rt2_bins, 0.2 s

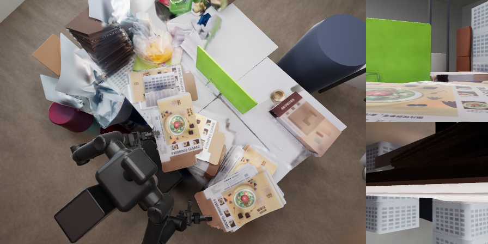R 108 -572 46, 75 -66 -6, 4 -5 100, 15. L 224 155 143, 91 -42 1, 0 -1 -100, 45. Camera 253 -105 1484, 13 14 -98, 75 -66 0

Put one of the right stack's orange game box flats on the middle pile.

0 116 115 128 127 129 143 255 128 128 128 128 128 128 148
